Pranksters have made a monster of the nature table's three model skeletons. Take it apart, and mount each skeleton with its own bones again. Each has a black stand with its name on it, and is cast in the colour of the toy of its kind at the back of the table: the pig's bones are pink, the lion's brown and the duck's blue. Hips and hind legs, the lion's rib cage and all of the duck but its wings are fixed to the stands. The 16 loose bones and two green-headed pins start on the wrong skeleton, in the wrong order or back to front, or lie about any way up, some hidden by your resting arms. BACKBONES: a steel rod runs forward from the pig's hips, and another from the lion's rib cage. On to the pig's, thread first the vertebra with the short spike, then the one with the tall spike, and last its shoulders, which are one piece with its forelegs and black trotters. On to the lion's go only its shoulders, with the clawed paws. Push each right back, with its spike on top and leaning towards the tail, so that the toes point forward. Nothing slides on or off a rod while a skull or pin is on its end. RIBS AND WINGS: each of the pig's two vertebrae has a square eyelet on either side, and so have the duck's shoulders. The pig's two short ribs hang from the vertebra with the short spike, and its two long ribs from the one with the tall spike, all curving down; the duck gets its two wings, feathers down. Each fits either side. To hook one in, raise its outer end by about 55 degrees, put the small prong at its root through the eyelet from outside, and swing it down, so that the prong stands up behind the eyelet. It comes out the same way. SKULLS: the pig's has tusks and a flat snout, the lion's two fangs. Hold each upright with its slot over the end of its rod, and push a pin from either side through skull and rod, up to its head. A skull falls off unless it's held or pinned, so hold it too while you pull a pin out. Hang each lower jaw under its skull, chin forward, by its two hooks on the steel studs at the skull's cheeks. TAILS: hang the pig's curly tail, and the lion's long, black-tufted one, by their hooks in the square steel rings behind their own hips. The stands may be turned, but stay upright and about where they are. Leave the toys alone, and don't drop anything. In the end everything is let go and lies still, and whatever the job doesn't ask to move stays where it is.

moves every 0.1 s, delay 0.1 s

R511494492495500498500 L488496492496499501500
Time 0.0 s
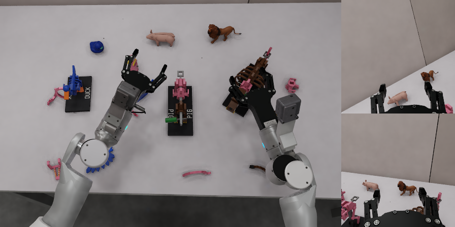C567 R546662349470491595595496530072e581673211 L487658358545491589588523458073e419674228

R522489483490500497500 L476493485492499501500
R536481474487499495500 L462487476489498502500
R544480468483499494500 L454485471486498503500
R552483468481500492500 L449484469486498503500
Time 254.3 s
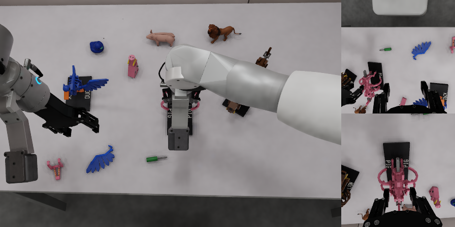C567 R505674334501598520400500502038e569583277 L452653307526597497403526501059e388585249

L499564494503522512500e510512520
L497565494503522513500
L500562493502520510500
L501558493502518509500
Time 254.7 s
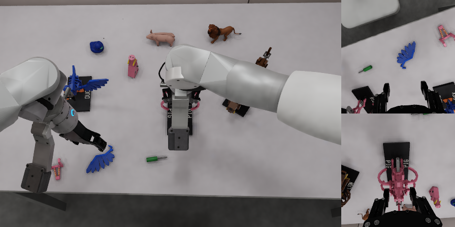C567 R505674334501598520400500502038e569583277 L450678307508600501406507532059e391591256

L501548494501514507500
L502540494500511505500
L502528497500506503500
L502520496e505503506
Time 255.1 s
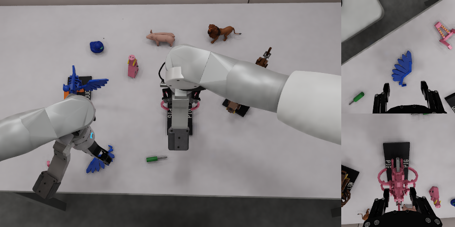C567 R505674334501598520400500502038e569583277 L449696306498600504413496549059e393601261

L501509500e504498503
L499502500
hold
hold
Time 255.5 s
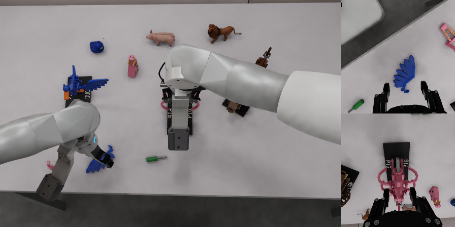C567 R505674334501598520400500502038e569583277 L449699306498600503413497550059e395602262

hold
L500508501
L500514501
L500512499
L501509500
L501509501
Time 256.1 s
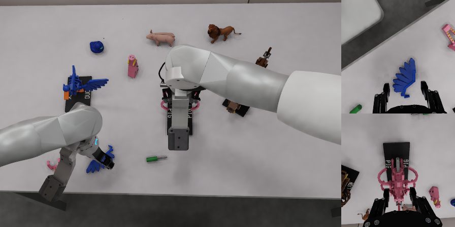C567 R505674334501598520400500502038e569583277 L449704306497600503414496550059e395603263

L501509500e505496504
L501507500e505493504
L498505501
L499506501
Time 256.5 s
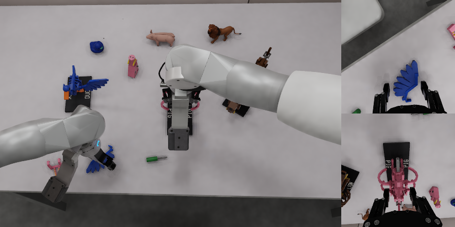C567 R505674334501598520400500502038e569583277 L449707306498600503414497550059e397603264

L500506500
L500506499
L500505500
L500503500500500500460e503495502
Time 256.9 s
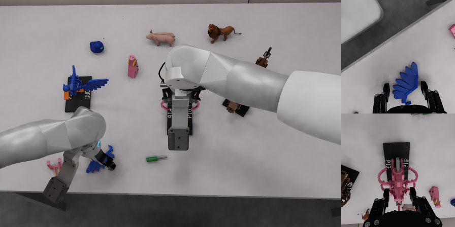C567 R505674334501598520400500502038e569583277 L449709306498600503414496550059e397603265

L500502500500500500460e503494502
L498501500500500500460
L498501500500500500460
L498501500500500500460
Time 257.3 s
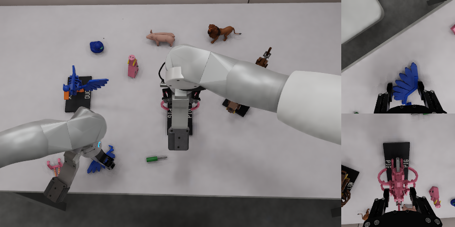C567 R505674334501598520400500502038e569583277 L450709306498600503414497550047e398602265

hold
hold
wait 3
L499491500
L499481500
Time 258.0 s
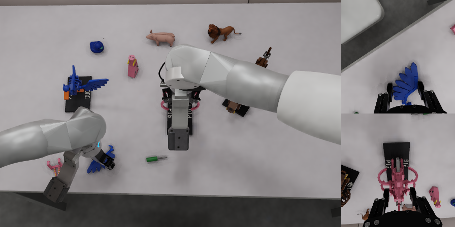C567 R505674334501598520400500502038e569583277 L449709306498600503413497550047e398602265

L501475500
L501475501
L500485501
L500495501
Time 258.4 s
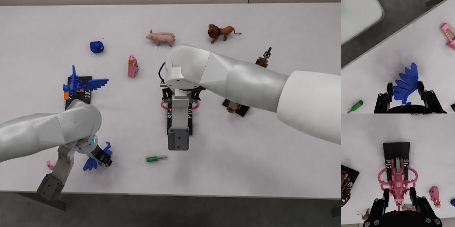C567 R505674334501598520400500502038e569583277 L449700306498600503413497550047e396598263

hold
hold
L499494499497493493490
L496488500494486486490
L492484506493481482490
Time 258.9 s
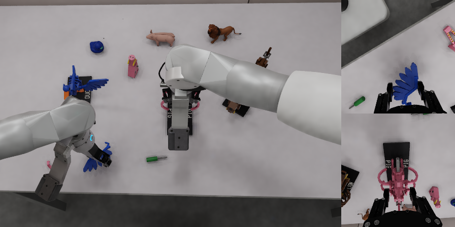C567 R505674334501598520400500502038e569583277 L449698305505600499410505544047e394598261

L492483506493479479490
L491483507493478479490
L491483505492479479490e485503479
L491483505492479480490e487503481
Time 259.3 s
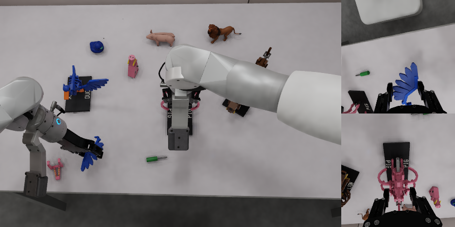C567 R505674334501598520400500502038e569583277 L447691306536593493408537514047e385600251

L489484505492479481490
L490484506492479480490
L489485505492479479490
L487484509492479480490
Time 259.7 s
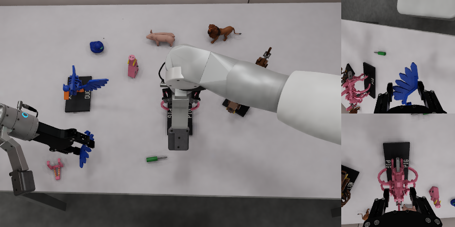C567 R505674334501598520400500502038e569583277 L444684308564577497424562482047e380602244

L486484512492479480490
L486487516494484484490
L485490517495488489490
L487490520496490491490
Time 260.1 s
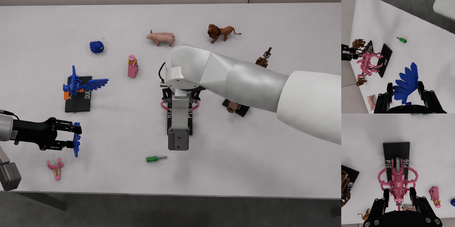C567 R505674334501598520400500502038e569583277 L440677314581558509451576457047e378605240

L487492521496491492490
L486490524496491490490e500535498
L484487528496490488490e502543500
L482487527496489487490e504534502
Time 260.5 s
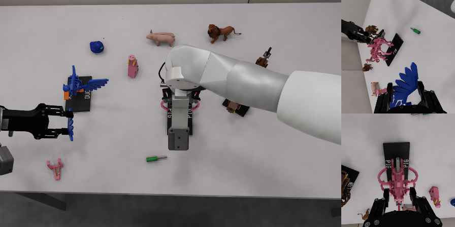C567 R505674334501598520400500502038e569583277 L436672322586549516465578447047e378611241

L484490523497490489490e505519505
L485491524496490490490
L484487528495488489490
L484490526496489491490
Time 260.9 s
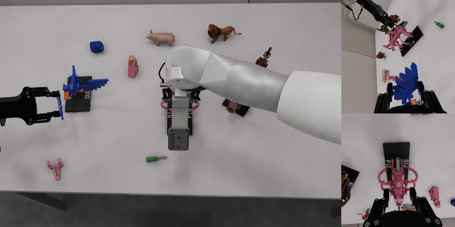C567 R505674334501598520400500502038e569583277 L430667333590535527488578438047e380619244

L487491522497491492490
L487495520495489489490
L486497521493486486490
L487505517492483483490
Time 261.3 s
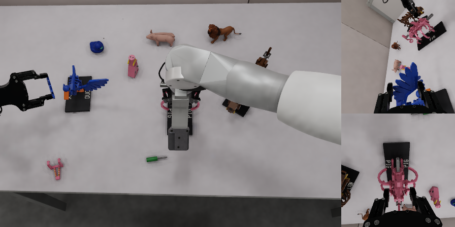C567 R505674334501598520400500502038e569583277 L424662343589523540511574433047e382622246

L490508514492480480490
L491515507491480480490e492515477
L493517503491481479490e492514477
L494515503491481478490
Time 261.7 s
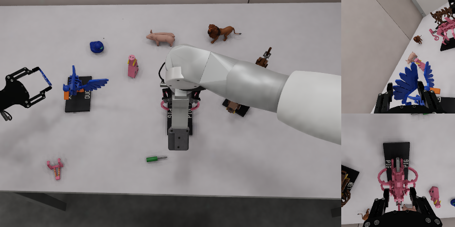C567 R505674334501598520400500502038e569583277 L419665349578504563550557434047e380626241

L495517503491481479490
L495518503491481480490
L495519502490481480490
L495518502491481479490
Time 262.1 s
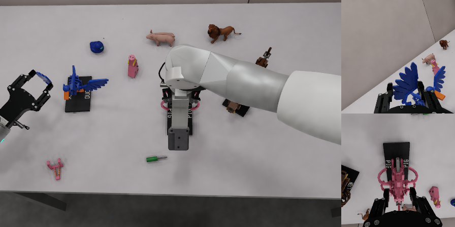C567 R505674334501598520400500502038e569583277 L416670352555493583581528449047e378629235

L496517503491481479490
L497518503491481479490
L499517503491482479490
L499516504492483480490e504514498
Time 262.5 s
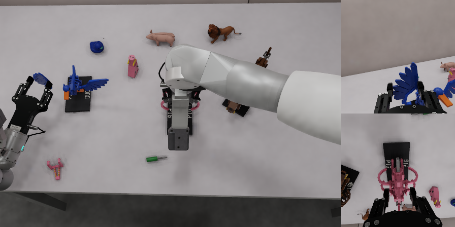C567 R505674334501598520400500502038e569583277 L411677354525493597597495475047e378631233

L498513505493483481490e505515499
L501510503494486484490
L506505503496491488490
L511500502498495494490
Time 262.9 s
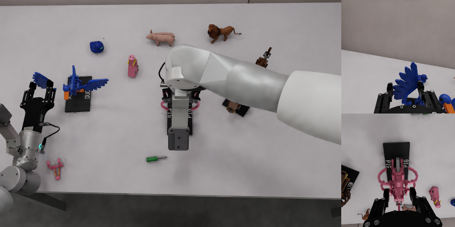C567 R505674334501598520400500502038e569583277 L410682355501500600596470499047e380635233

L515496502
L511497502
L505499501
hold
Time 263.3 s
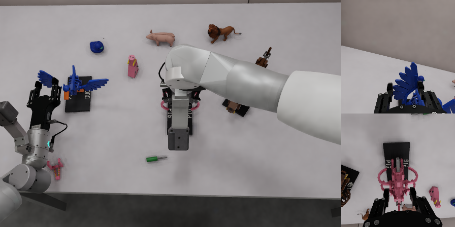C567 R505674334501598520400500502038e569583277 L414681356498501600594467502047e381636234

hold
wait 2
L504500500
L507499500499501500490
L506499500
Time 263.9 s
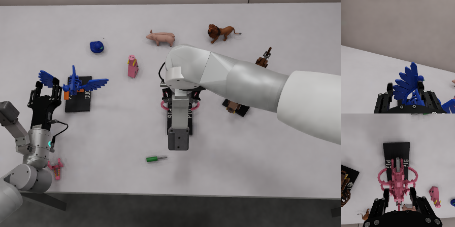C567 R505674334501598520400500502038e569583277 L415681356498501600595467502047e381636234

L504498500
L504498500
L504498500
L502499500
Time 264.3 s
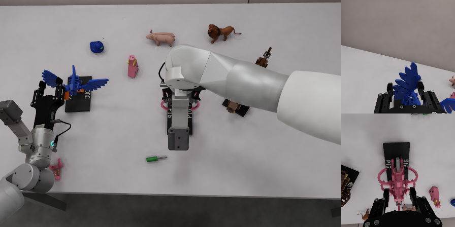C567 R505674334501598520400500502038e569583277 L417680356499502600595467502047e381636234

hold
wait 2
L499501500500500494490
L497502500501500488490
L496501500502500486490
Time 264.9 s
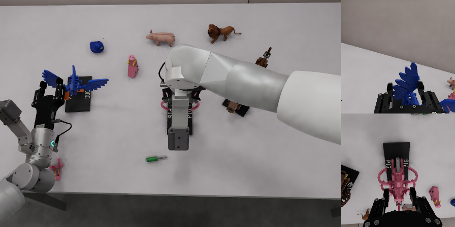C567 R505674334501598520400500502038e569583277 L417680356499502600592461502047e381636234

L494502500501499487490
L494502500501499487490
L495502499502500487490
L495503499502500487490
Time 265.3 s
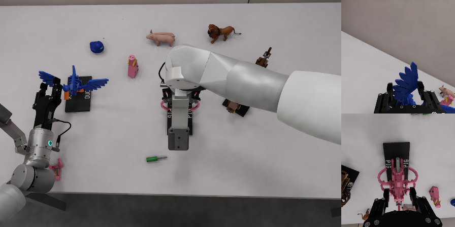C567 R505674334501598520400500502038e569583277 L416681356499502600582443501047e382638233

L495503500502499486490
L495503500501499486490
L495504500501500487490
L496504500502500487490
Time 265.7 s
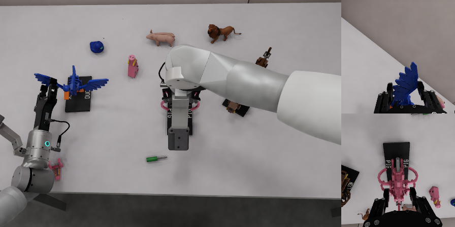C567 R505674334501598520400500502038e569583277 L414683356499500600569427501047e382641231

L496504500501500487490
L496505499501500487490
L495505499502499487490e506516488
L496506500501499486490e508519487
